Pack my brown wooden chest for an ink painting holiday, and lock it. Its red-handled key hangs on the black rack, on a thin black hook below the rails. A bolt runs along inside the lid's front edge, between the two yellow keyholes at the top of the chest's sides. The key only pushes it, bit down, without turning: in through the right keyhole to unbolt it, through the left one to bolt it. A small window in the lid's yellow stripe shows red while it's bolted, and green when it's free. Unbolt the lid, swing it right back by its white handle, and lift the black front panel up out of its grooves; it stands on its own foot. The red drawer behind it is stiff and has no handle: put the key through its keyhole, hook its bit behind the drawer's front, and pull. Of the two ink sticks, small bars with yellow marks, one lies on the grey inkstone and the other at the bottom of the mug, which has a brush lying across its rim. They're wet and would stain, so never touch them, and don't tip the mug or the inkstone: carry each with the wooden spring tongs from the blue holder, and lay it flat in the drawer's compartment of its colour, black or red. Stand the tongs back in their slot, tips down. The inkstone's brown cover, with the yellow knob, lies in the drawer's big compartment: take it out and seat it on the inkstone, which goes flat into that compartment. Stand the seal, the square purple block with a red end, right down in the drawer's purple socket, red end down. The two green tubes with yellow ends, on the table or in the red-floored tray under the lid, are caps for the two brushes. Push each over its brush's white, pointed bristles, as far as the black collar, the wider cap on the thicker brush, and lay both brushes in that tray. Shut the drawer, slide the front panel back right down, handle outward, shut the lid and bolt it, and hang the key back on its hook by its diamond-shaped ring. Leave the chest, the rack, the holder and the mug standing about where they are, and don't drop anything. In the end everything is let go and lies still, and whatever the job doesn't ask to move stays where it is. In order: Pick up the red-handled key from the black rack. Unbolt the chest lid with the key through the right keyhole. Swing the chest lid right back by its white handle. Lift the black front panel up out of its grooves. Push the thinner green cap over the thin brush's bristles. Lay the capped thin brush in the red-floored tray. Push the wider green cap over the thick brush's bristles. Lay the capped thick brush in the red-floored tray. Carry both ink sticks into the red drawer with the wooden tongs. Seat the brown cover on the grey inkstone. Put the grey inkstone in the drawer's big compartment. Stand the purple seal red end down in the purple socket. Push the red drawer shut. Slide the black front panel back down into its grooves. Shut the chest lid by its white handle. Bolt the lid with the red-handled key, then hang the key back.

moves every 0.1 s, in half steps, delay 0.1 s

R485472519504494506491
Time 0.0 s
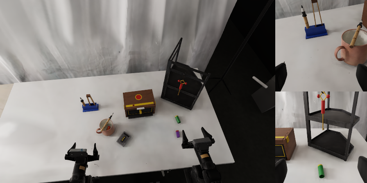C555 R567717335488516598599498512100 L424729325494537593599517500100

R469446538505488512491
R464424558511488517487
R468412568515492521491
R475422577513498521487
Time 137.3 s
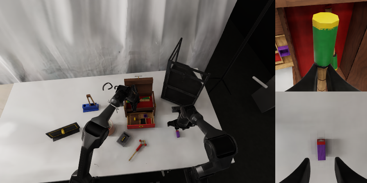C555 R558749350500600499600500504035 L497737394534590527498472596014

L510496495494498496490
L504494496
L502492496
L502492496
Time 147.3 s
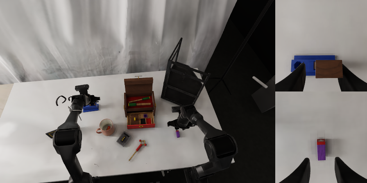C555 R558749350500600499600500504035 L417739401494585552599500511047

L505514510
L505514510
L505512508
L506506504
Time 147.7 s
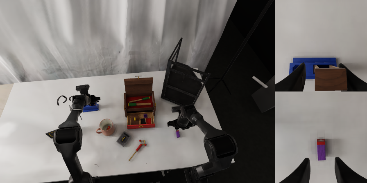C555 R558749350500600499600500504035 L417741402494585552599500511047

L506502502
L506500500
L506500500
L506500500
L506500500
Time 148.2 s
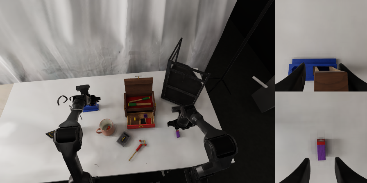C555 R558749350500600499600500504035 L417741403494585552599500511047

L504500500
hold
L500500500500498500476
L500500500500498500476
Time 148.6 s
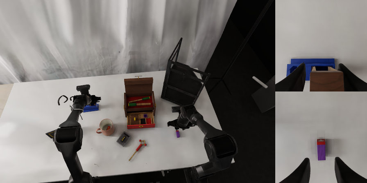C555 R558749350500600499600500504035 L418741403494585552599500511036

L500500500500500500488
hold
hold
hold
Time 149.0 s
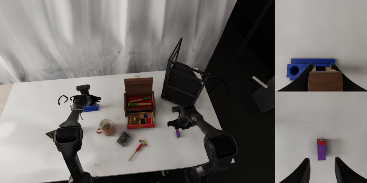C555 R558749350500600499600500504035 L418741403494585552599500511025

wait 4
L500486498
L500472498
L500464498
L500456496
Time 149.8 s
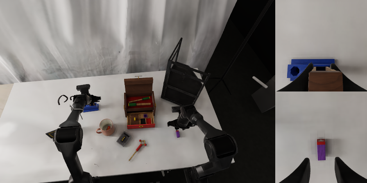C555 R558749350500600499600500504035 L418740403494585552599500511025

L500450494
L498448494
L498450494
L496452494
